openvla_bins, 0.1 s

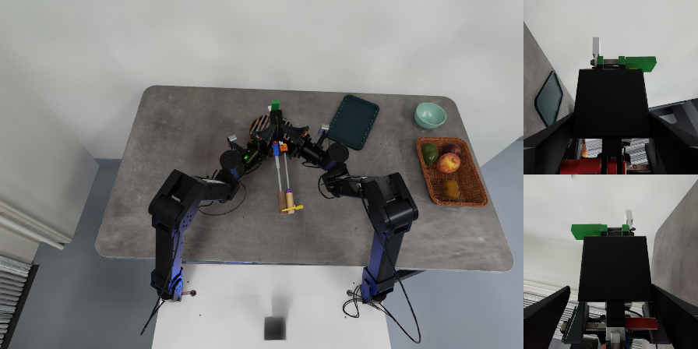R 66 -130 944, -82 -55 14, -4 30 95, 88. L 35 -134 953, 66 -71 24, 1 -31 -95, 76. Camera 979, 2 -49 -87

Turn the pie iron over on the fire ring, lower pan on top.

132 131 129 127 128 128 255 127 127 127 130 128 127 102
